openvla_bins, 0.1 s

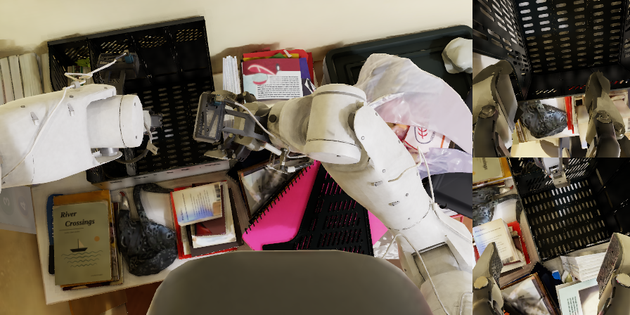R -43 -55 778, -76 -4 65, 15 -98 12, 95. L -193 -74 884, -1 -10 100, 100 -4 0, 63. Camera 1070, 0 -21 -98

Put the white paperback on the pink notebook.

126 139 135 126 131 121 211 128 128 128 128 128 128 136
